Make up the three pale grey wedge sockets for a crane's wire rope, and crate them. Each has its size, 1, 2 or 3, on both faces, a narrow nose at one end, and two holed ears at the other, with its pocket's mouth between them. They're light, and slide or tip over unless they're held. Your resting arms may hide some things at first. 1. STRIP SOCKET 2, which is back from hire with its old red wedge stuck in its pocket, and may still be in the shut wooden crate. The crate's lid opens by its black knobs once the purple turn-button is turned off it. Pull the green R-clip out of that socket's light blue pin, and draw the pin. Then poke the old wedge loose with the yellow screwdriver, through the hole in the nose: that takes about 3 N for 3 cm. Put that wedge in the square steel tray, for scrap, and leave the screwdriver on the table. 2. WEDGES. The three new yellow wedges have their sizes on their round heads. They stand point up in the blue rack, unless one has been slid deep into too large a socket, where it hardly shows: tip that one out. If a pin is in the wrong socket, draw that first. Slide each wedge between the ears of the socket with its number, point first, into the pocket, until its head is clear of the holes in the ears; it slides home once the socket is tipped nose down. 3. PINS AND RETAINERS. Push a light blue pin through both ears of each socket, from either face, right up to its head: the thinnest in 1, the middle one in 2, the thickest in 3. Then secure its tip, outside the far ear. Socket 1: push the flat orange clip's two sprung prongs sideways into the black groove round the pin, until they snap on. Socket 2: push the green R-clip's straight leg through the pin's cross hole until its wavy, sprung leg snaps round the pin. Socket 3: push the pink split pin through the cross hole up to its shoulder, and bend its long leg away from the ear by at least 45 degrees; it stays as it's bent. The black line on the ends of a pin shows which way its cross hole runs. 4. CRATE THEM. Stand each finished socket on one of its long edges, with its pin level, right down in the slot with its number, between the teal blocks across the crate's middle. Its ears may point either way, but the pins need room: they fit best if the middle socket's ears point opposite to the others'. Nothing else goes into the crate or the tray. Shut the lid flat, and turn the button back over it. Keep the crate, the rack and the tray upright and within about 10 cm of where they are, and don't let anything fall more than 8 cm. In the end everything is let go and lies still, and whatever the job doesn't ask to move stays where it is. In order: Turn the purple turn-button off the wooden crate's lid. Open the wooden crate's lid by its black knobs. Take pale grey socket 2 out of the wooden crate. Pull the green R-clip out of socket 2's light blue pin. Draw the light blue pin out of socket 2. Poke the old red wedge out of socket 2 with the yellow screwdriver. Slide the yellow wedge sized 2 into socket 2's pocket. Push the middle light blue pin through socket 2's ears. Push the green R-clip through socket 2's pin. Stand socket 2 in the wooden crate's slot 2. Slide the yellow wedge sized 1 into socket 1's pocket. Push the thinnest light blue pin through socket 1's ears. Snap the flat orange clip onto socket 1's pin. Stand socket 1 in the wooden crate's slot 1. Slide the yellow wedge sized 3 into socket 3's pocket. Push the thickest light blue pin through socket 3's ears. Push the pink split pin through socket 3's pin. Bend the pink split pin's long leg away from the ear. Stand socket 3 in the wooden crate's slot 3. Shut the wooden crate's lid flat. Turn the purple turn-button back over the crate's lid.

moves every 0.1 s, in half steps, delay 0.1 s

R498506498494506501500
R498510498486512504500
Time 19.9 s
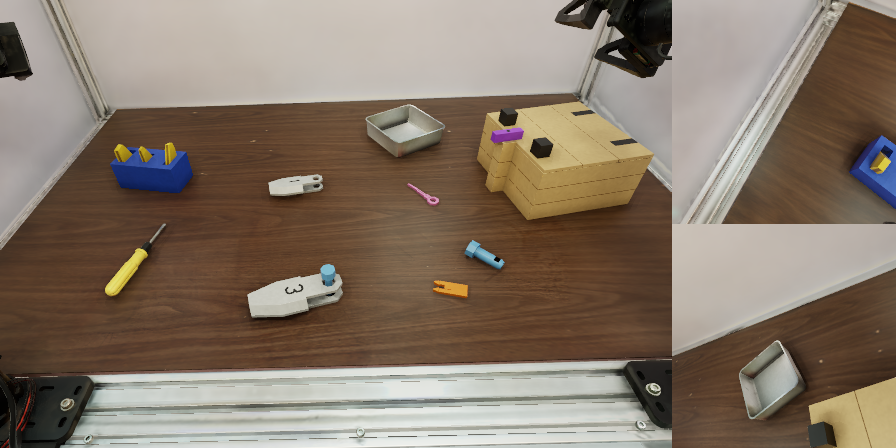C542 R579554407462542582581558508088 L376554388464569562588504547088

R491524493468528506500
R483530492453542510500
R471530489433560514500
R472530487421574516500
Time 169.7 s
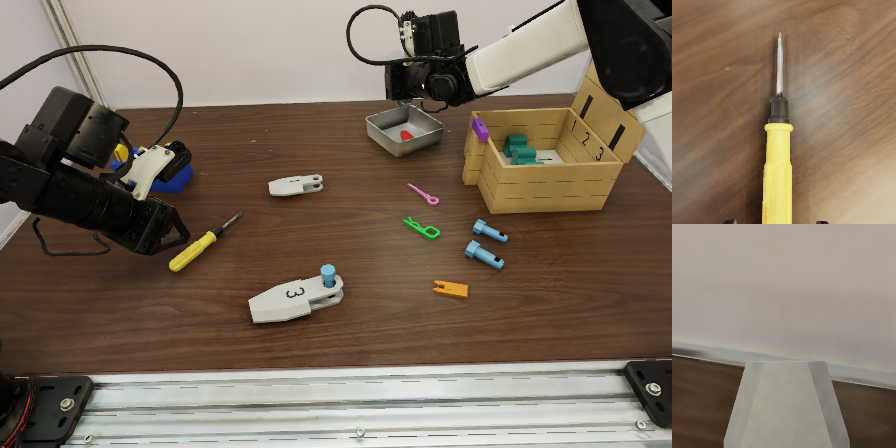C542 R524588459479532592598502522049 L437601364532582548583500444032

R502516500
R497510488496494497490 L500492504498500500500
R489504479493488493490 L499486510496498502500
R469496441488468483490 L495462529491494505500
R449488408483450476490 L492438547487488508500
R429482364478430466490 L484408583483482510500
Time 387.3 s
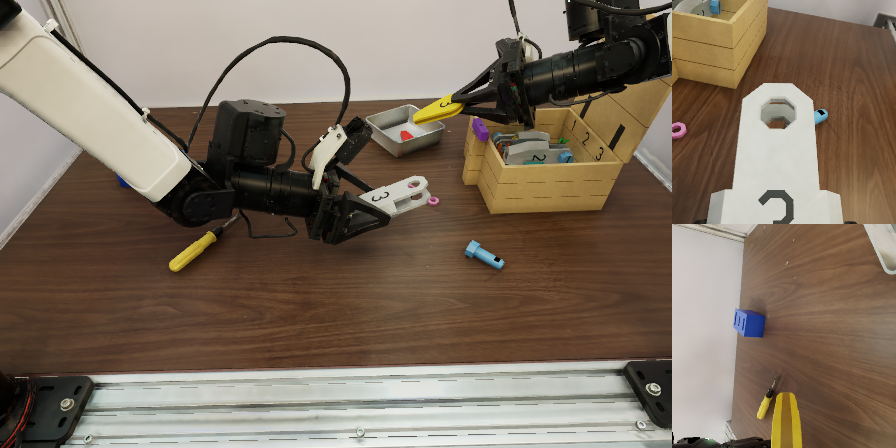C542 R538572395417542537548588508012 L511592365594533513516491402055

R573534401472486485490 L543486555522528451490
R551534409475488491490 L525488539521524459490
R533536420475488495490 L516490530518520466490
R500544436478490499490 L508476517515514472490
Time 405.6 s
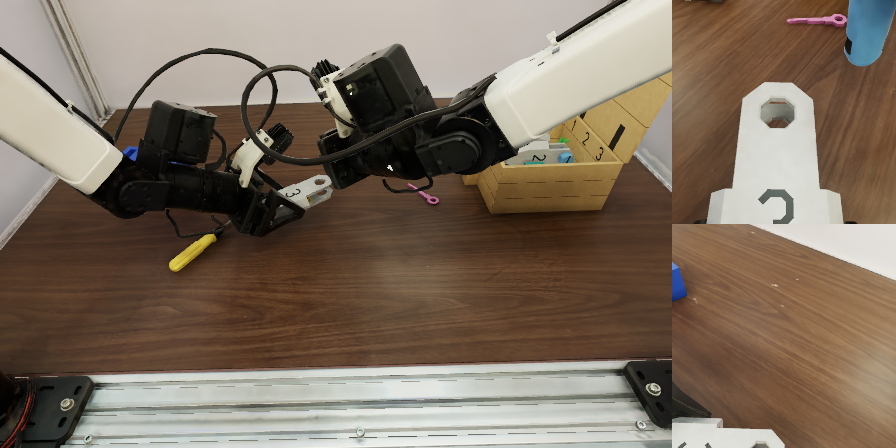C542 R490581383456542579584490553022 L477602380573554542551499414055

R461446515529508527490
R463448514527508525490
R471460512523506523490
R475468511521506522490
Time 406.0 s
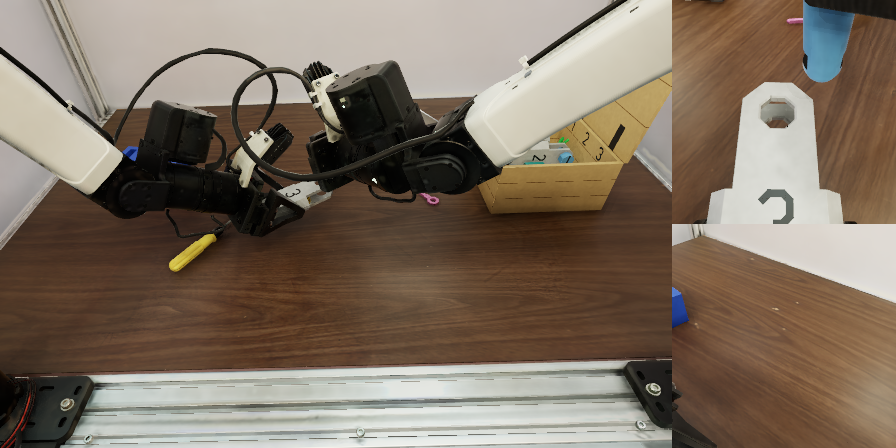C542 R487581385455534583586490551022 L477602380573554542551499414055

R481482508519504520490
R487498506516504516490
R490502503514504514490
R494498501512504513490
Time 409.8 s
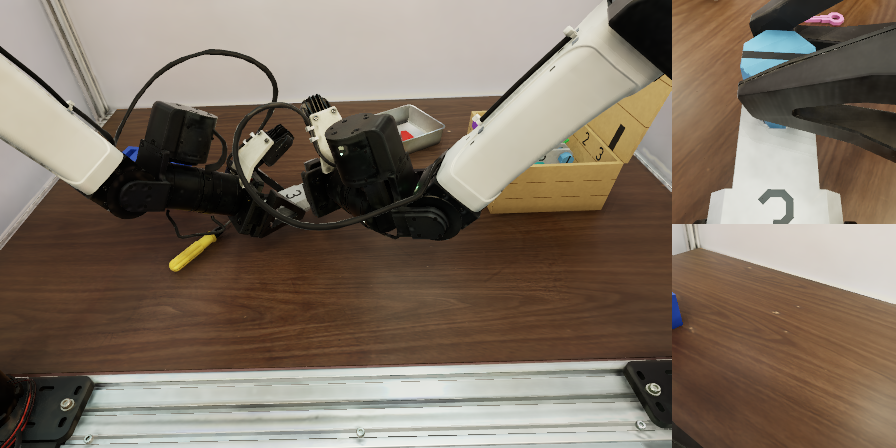C542 R485590386455525586587492548022 L477602380573554541550498413055

R498520502496494502490
R500520502497494504490
R500518502497494504490
R500516502497494504490
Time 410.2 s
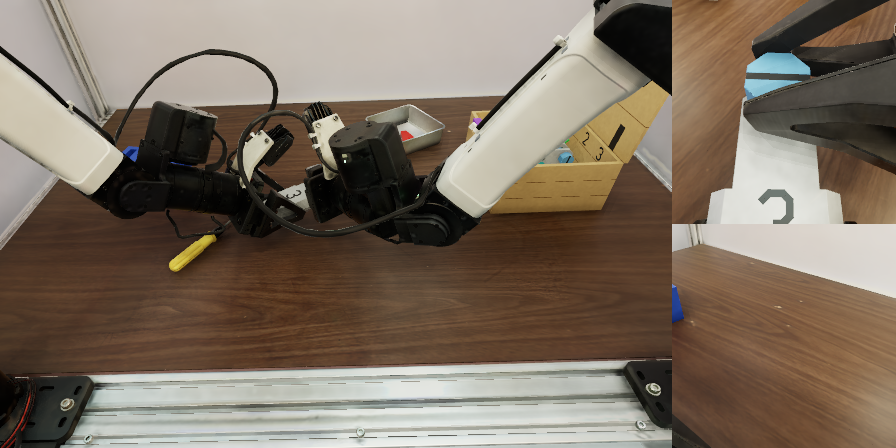C542 R485593386454526585587492549022 L477602380573554541550498413055

R498508502498494504490
R498504502498496504490
hold
hold
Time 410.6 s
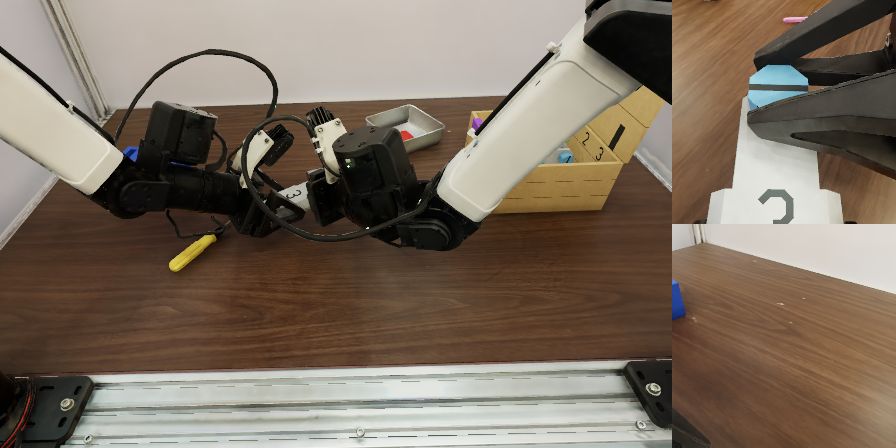C542 R485594386453525584586493550022 L477602380573554541550498413055

hold
hold
R500502502498496502516
R500502500498498500516
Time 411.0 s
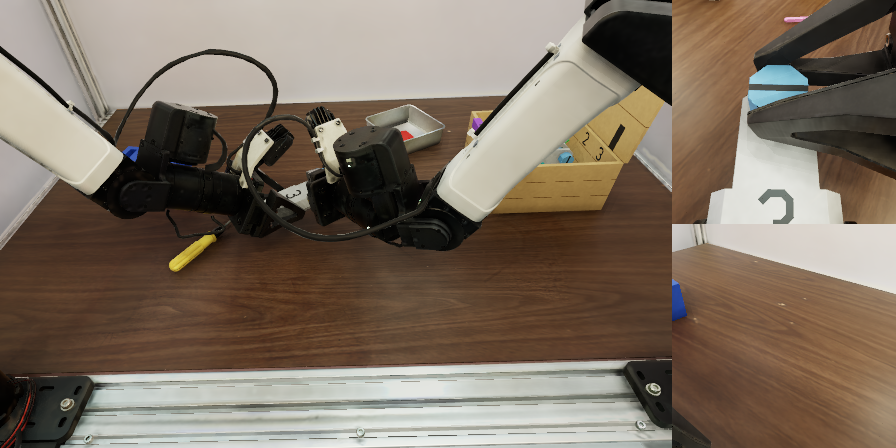C542 R485594386452525584586493551022 L477602380573554542550499414055

R500502500498498500515
hold
hold
R502500504
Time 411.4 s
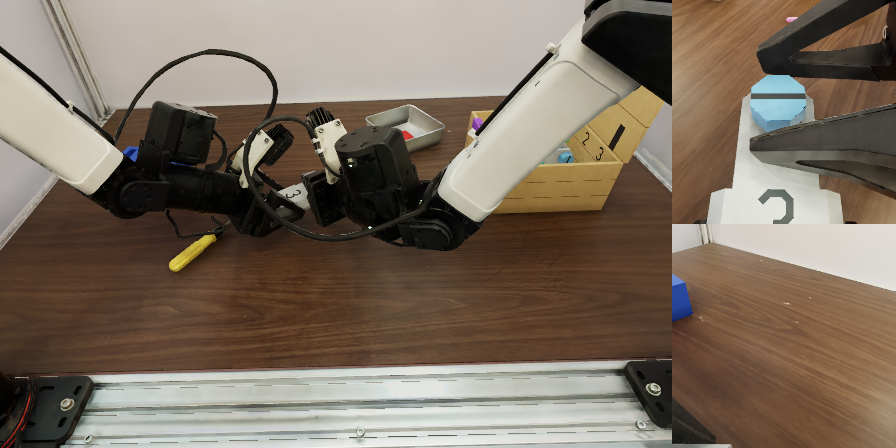C542 R484594386450525583585494553037 L477602380573554542551499414055

R504500503
R506498499
R507498493 L500500500
R517494476
R527486460
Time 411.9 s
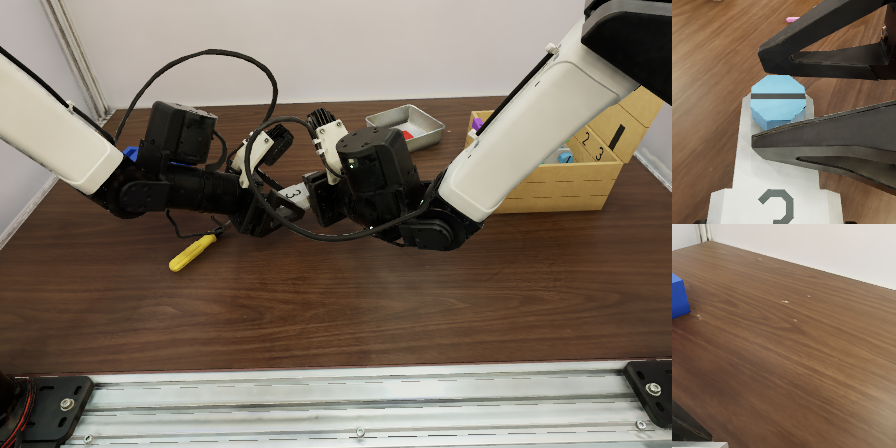C542 R485595386451526583585494552037 L477602380573554542551499414055

R561484456494500497500
R587484457487500493500
R615492472476496489500
R630498488470492487500
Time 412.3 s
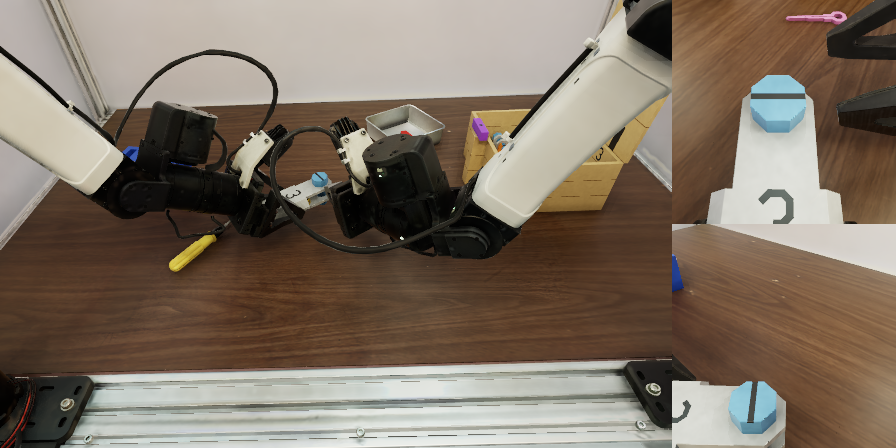C542 R495597380451531582584493553037 L477602380573554542551499414055

R643506503464492486500
R652520504462490482500
R645530497459486481500
R638534491459482481500
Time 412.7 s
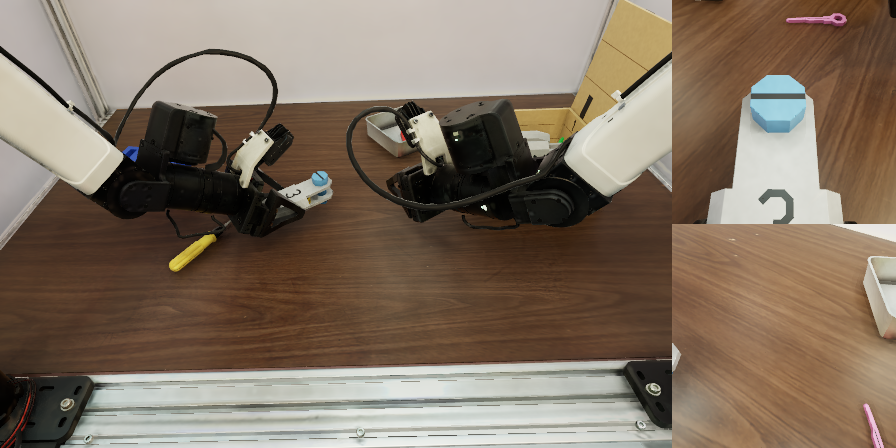C542 R520596383454546576585496553037 L477602380573554542551499414055

R611530489466482482500
R587526485472482485500
R546520478480482488500
R521516475485482492500
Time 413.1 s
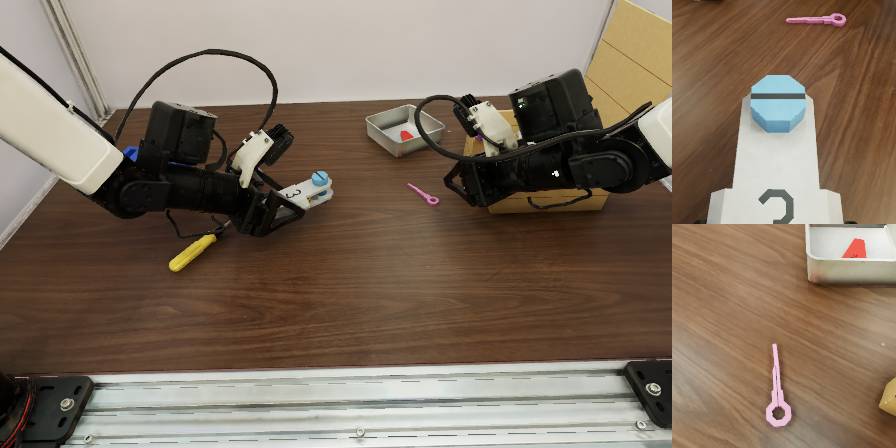C542 R540599386457559569585500553037 L477602380573554542551499414055

R503510477491486493500
R500502482495488495500
R499496488500492496500
R499494490502494498500
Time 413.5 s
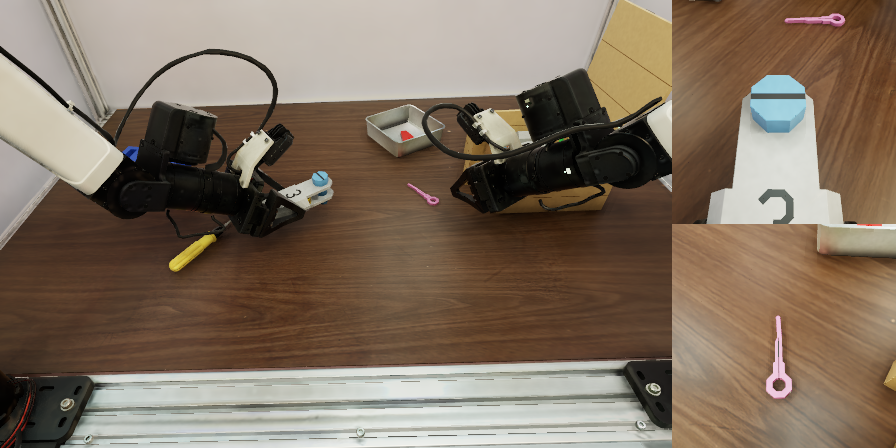C542 R541601383455564563582501557037 L477602380573554542550499414055

R499492494
R499492494
R497490494
R498496496
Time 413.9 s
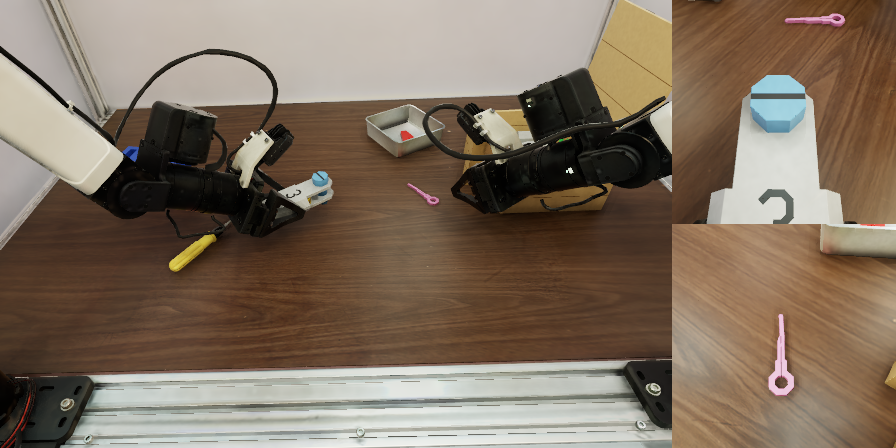C542 R541601383455563563582501558037 L477602380573554542550499414055

hold
R502504498
hold
R495510507
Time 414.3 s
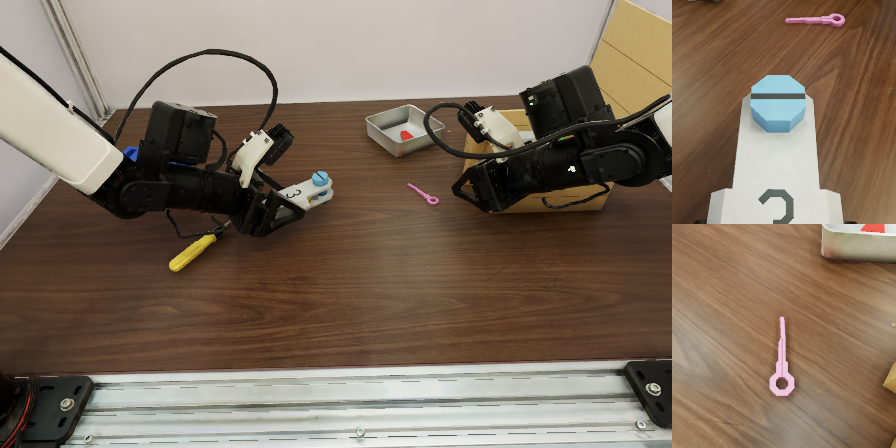C542 R541600383455563563581500559037 L477602380573554542550499414055

R488516514
R474534533
R458548551
R445546565504500503500
R437526576511500509500
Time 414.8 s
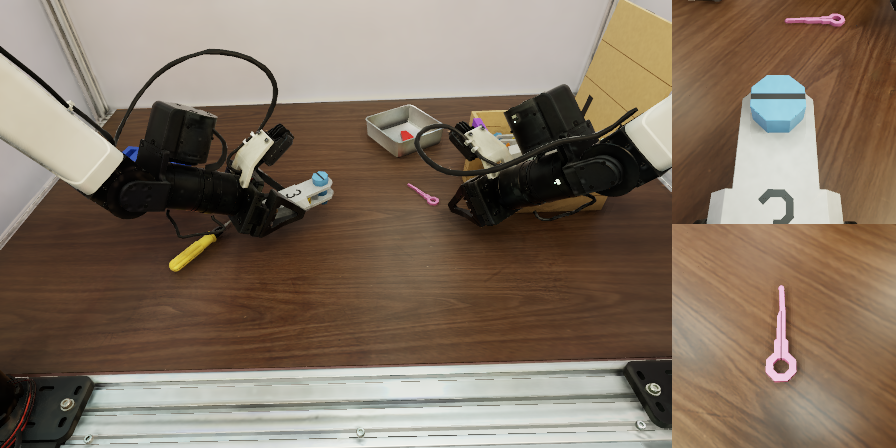C542 R541610383458569558581500559037 L477602380573554542550499414055

R442502569516500512500
R453496558516500512500
R472500536511500509500
R481504524507500507500
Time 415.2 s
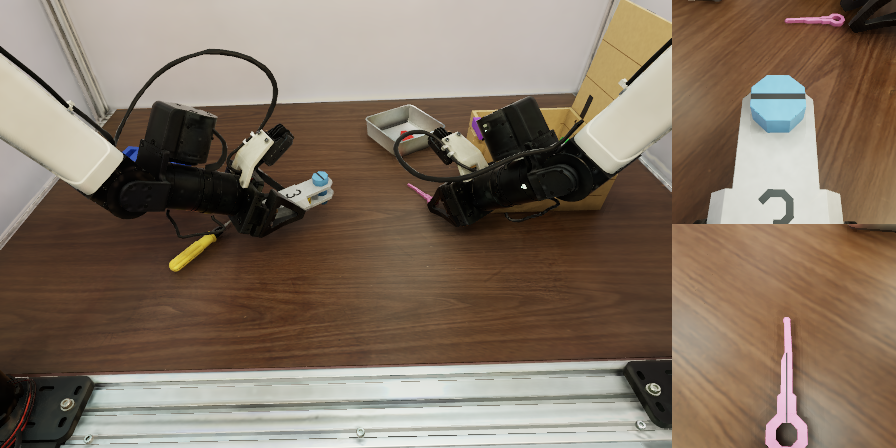C542 R534614391455566560580500559037 L477602380573554542550499414055

R486506518504500503500
R490506515
R492508513
R493508511
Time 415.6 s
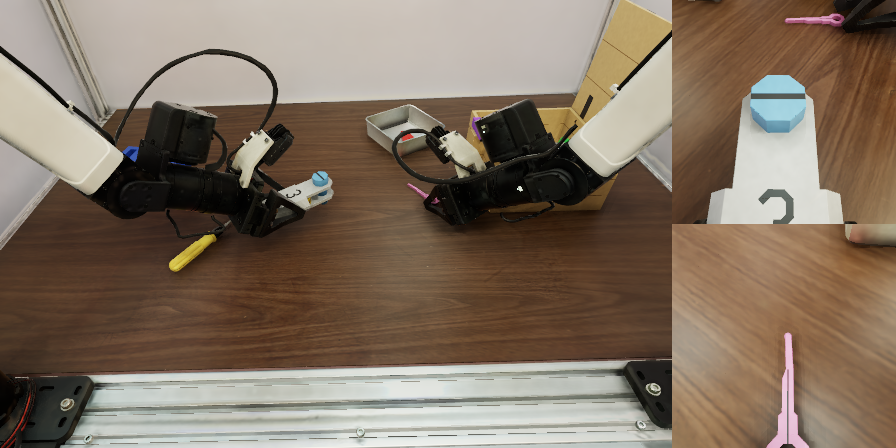C542 R533614392454564562580500560037 L477602380573554542550499414055

R493506511
R493508511
R493508511
R495506509
